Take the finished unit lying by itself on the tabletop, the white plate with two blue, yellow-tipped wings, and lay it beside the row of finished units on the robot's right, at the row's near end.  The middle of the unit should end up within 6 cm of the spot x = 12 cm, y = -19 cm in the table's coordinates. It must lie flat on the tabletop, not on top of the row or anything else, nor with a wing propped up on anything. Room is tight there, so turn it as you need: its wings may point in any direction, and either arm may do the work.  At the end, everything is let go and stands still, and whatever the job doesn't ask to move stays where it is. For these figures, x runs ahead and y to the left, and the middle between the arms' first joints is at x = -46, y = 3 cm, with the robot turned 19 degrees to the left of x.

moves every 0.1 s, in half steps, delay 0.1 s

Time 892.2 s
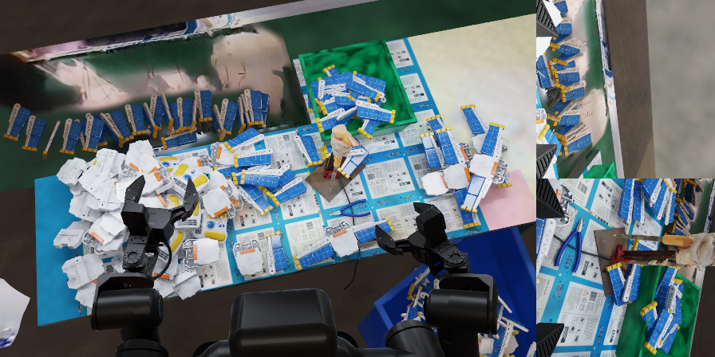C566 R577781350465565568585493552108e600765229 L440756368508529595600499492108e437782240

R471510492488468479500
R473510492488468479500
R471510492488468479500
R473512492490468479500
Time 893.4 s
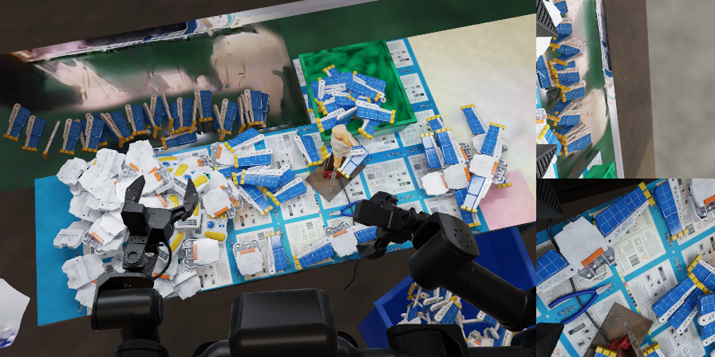C566 R559790343470592523526484595108e631733268 L440756368508529595600499492108e437782240

R474512497495468476500
R472512498495468476500
R470514496492470478500
R468516495494470478500
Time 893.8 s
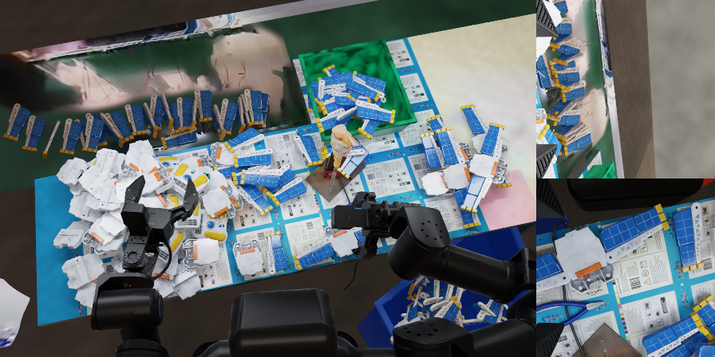C566 R554793341482598512502488599108e628728283 L440756368508529595600499492108e437782240

R468516495494468478500
R471516494494470478500
R476514497497476483500
R480514496497480487500
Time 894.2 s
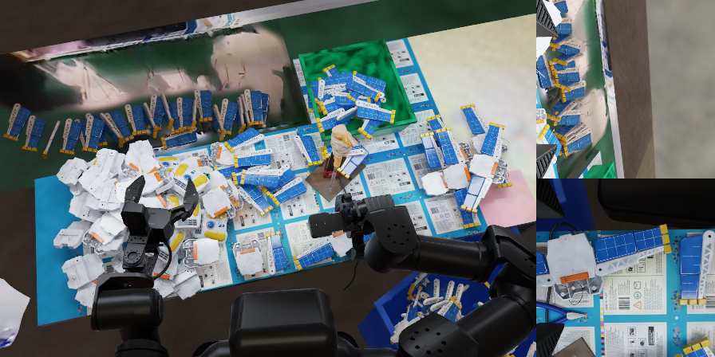C566 R549796340495600506479493598108e622728295 L440756368508529595600499492108e437782240

R490508498498490491500
R490504500499492494500
R490506498498490491500
R488508497498488491500
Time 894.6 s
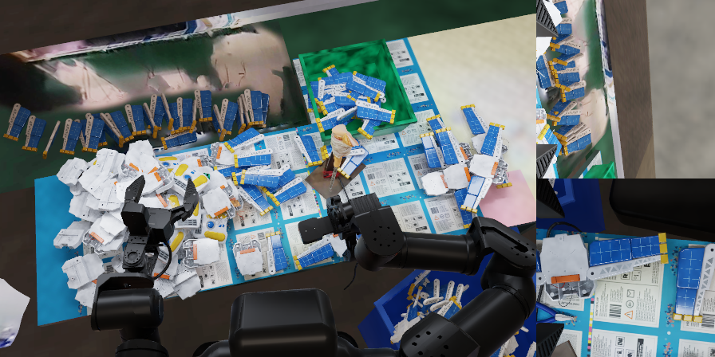C566 R546798339501600504470496595108e618728300 L440756368508529595600499492108e437782240

R488508499498488491500e482480529
R488508497498488491500e481476531
R491502504501492494500
R495500503
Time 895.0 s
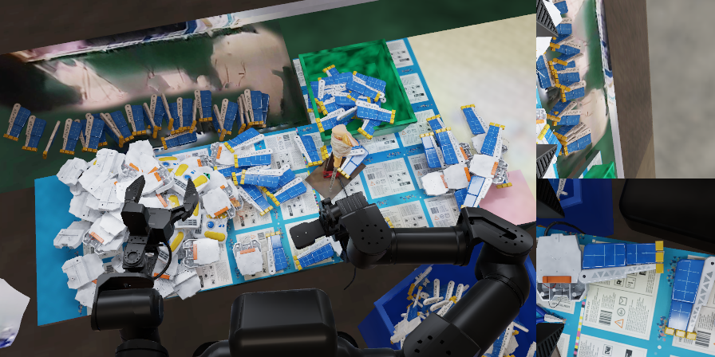C566 R544800338507600503463500593108e614725305 L440756368508529595600499492108e437782240

hold
hold
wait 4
R503520497
R505538495
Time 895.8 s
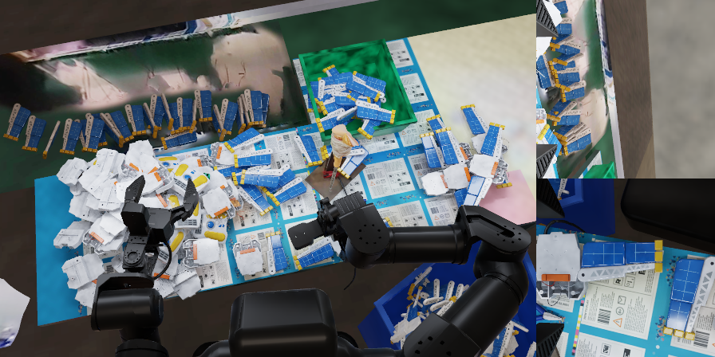C566 R544800339507600503462499592108e614725305 L440756368508529595600499492108e437782240

R508550491
R508550493
R507546495
R505542497
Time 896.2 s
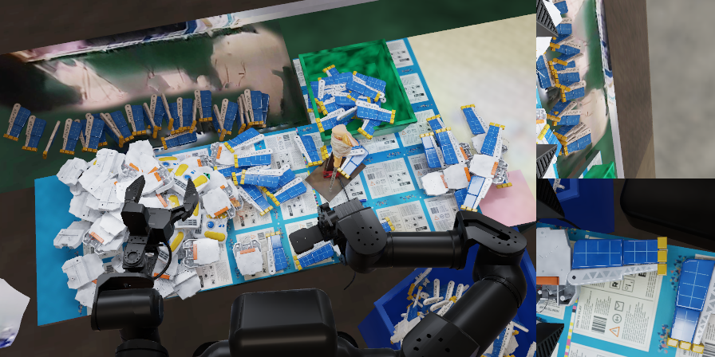C566 R545809338507600504462499592108e614729304 L440756368508529595600499492108e437782240

R503534497
R503528497
R501520496
R501514496
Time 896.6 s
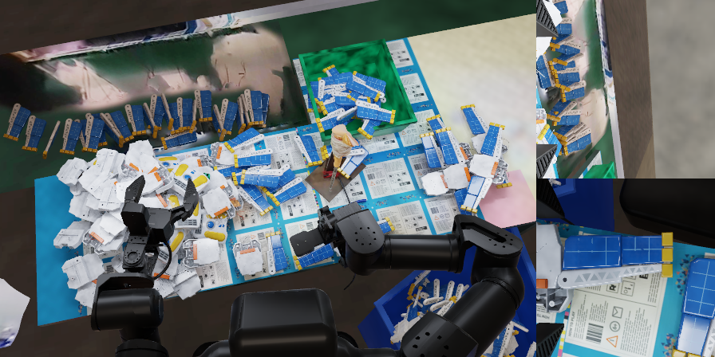C566 R545815338507600503462500592108e613731303 L440756368508529595600499492108e437782240

R500508498500500500460
R500504498500500500460
R500502498500500500460
R500502498500500500460
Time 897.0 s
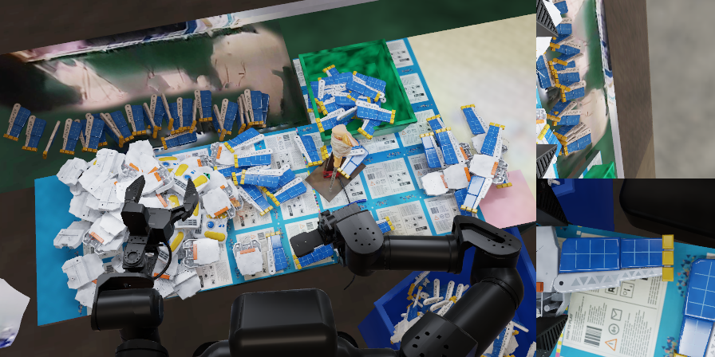C566 R545816338507600503462500592095e613732303 L440756368508529595600499492108e437782240

R500502498500500500460
R500502498500500500460
R500494498
R502486500
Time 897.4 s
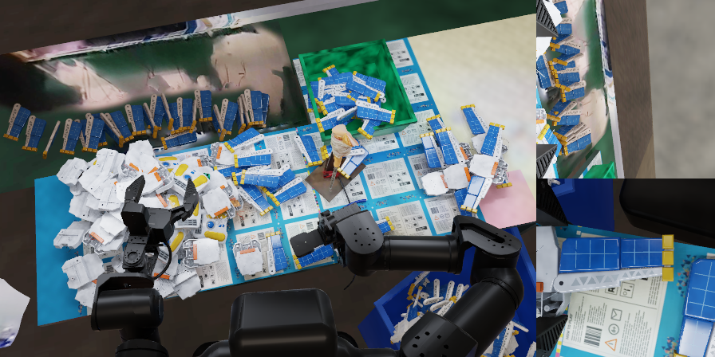C566 R545816338507600504462499592095e614731302 L440756368508529595600499492108e437782240

R513468507
R526454514
R542448525
R554450532
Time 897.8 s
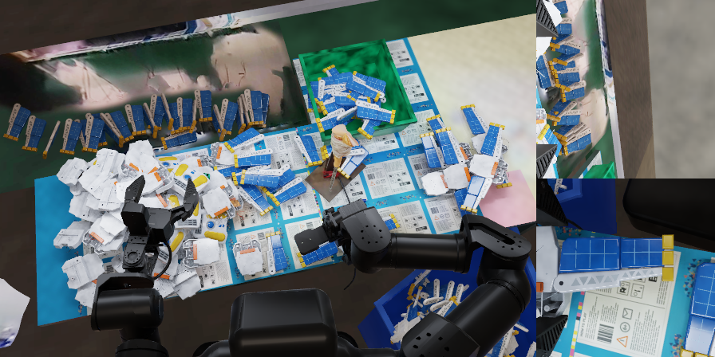C566 R549811339507600503462500592095e616728301 L440756368508529595600499492108e437782240

R538466524
R514486511
R502496502
hold
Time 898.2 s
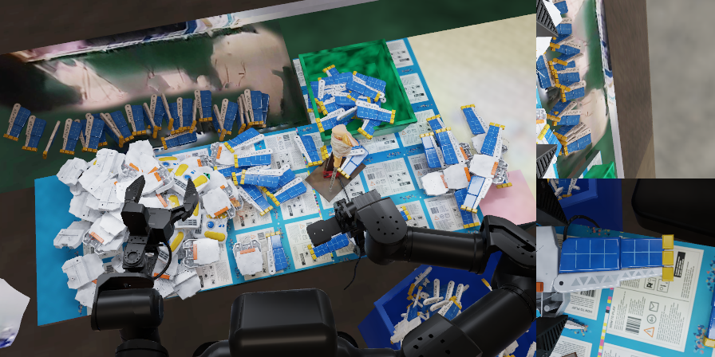C566 R555806342507600504462500592095e621723297 L440756368508529595600499492108e437782240

R502496500
R502496502
R502496502
R500496502
R500496502
R500496502
R502496502
R502496502
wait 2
R525494516500484500490
R549494531500466500490
R566492545502466498490
R564490544500466498490
R561492548500464500490
